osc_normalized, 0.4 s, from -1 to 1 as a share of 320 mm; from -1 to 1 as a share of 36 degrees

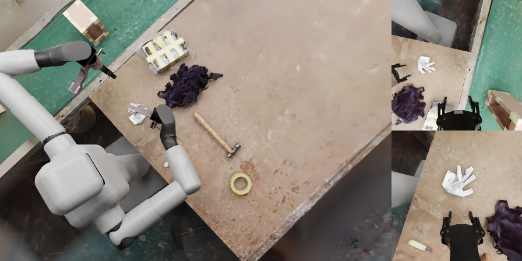R 311 105 40, -17 18 -97, 85 52 -5, 56. L 271 397 197, 0 0 -100, -33 94 0, 69. Camera 399 -128 1449, 4 4 -100, 80 -60 0

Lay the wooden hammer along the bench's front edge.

[0.396, -0.474, 0.084, -0.326, -0.142, -0.363, -0.54, 0.000, 0.000, 0.000, 0.000, 0.000, 0.000, -0.99]
